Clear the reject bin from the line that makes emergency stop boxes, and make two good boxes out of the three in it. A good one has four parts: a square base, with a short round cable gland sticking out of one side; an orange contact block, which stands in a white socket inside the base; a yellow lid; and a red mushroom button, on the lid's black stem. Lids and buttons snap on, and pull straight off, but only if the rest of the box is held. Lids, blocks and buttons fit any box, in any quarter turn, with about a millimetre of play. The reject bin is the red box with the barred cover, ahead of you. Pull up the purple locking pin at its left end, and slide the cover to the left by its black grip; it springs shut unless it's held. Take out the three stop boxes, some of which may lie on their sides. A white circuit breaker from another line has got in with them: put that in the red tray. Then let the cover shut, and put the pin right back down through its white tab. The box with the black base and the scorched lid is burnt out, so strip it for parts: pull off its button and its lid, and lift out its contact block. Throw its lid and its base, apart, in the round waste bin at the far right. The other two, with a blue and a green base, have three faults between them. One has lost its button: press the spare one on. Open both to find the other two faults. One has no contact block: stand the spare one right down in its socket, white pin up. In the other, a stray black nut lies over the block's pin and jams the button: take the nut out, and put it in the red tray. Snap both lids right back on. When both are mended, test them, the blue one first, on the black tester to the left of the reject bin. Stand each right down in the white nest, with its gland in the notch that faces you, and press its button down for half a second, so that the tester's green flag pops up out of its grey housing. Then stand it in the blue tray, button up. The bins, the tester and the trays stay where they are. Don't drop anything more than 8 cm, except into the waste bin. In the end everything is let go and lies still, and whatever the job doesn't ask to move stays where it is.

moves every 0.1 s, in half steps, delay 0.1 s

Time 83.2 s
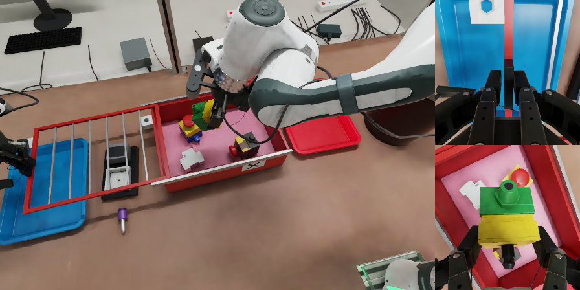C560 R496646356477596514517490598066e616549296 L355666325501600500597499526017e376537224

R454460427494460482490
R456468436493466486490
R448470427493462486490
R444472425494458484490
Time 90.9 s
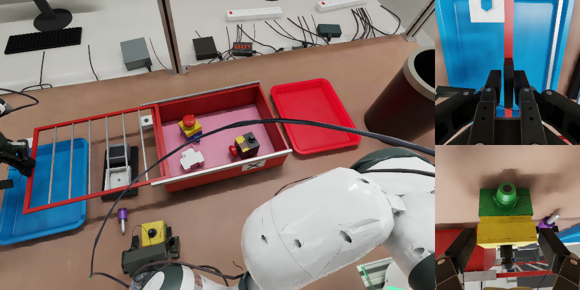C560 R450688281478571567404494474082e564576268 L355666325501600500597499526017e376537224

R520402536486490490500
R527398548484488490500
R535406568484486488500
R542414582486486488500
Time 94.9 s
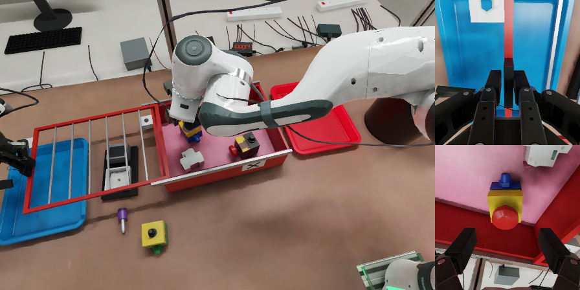C560 R474668370485596525417502445082e593576307 L355666325501600500597499526017e376537224

R497528514492496498500
R497528514492496498500
R495526513492496498500
R495520511494496499500
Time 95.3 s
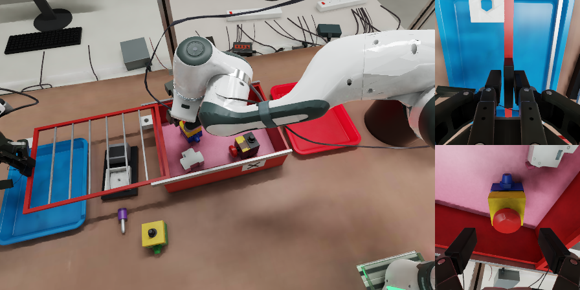C560 R474670371486596524417502444082e593578308 L355666325501600500597499526017e376537224

R496516509494496499500
R496512507494498499500
R494510507494498499500
R494510507494498499500
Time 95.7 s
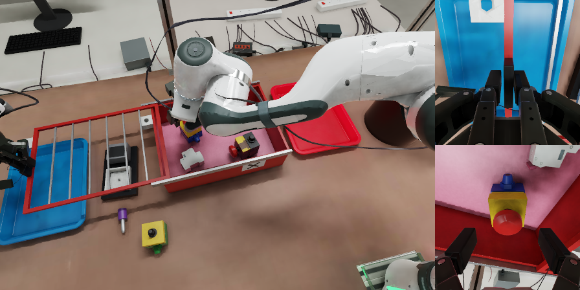C560 R474671372486596523417501444082e592579309 L355666325501600500597499526017e376537224

R494510507
R495508505
R495504503
hold
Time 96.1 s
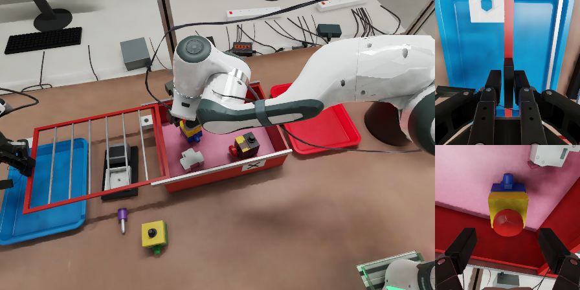C560 R474673373486597521418501443082e591581309 L355666325501600500597499526017e376537224

R500496498
R502494499
R502496499
R504496499
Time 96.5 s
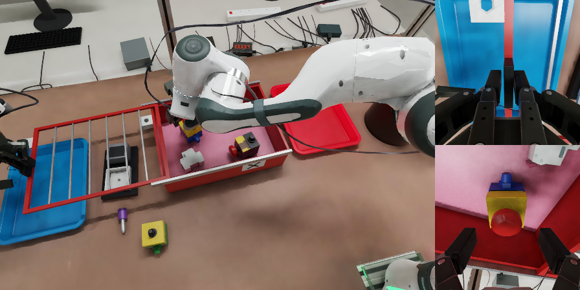C560 R473673373486597521418500443082e591582309 L355666325501600500597499526017e376537224

R504498499
R504498499
R504498499
R504498499
R504498499
R504498499
R504498499
R504498499
R504498499
R504498499
R504498499
R504498499
R504498499
R504500499
R504500499
R504502499
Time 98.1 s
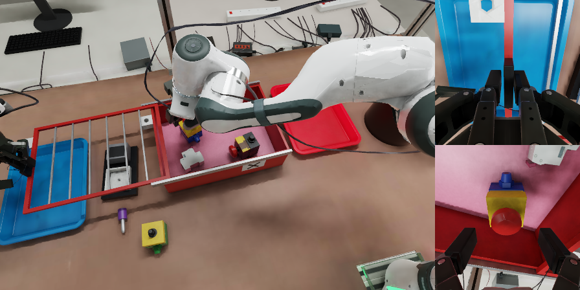C560 R473672373486597521418500443082e591582309 L355666325501600500597499526017e376537224

R504502501
R503502503
hold
R500510502
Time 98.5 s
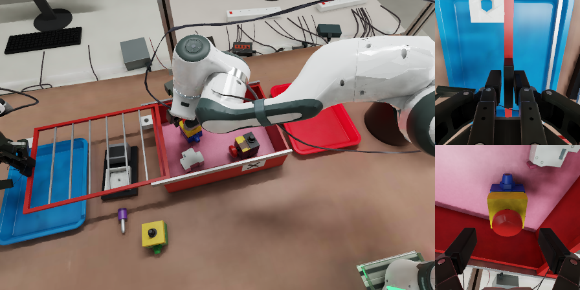C560 R474673373486597521418501443082e591581309 L355666325501600500597499526017e376537224

R498522500
R496532499
R494542501
R487546501
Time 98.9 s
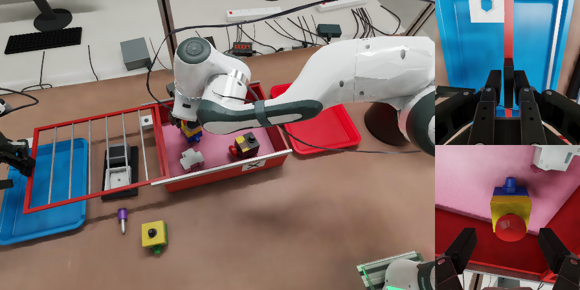C560 R475675373488597521418502443082e591582309 L355666325501600500597499526017e376537224

R481548502
R477540503501500506500
R473538502501500506500
R473536502501500506500
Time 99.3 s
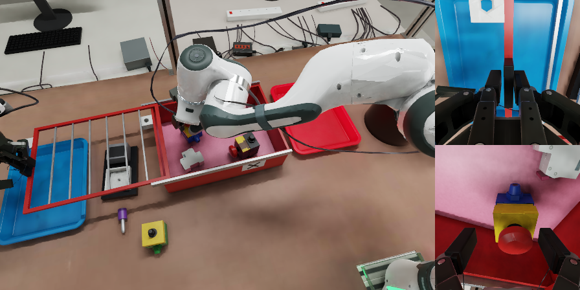C560 R477680372489597520418503443082e591582310 L355666325501600500597499526017e376537224

R472536504502500507500
R470534503502500507500
R470534505502500507500
R472534505502502507500
